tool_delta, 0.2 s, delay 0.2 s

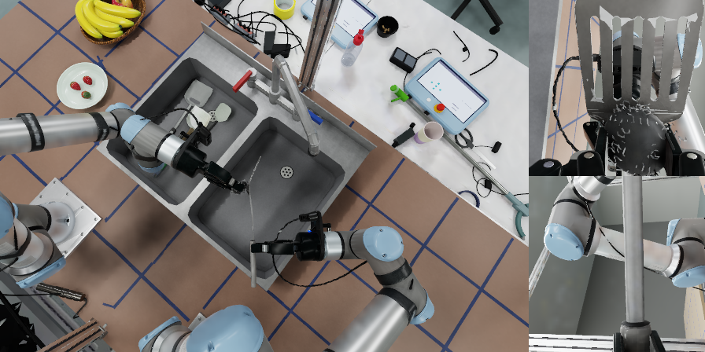R -26 683 -63, -98 -19 -1, -19 98 -2, 20. L -72 679 90, 87 15 -48, 19 -98 3, 39. Camera 976, -1 98 18, 100 1 0

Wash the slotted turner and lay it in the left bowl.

R500500500500500500480 L498500503500499500461
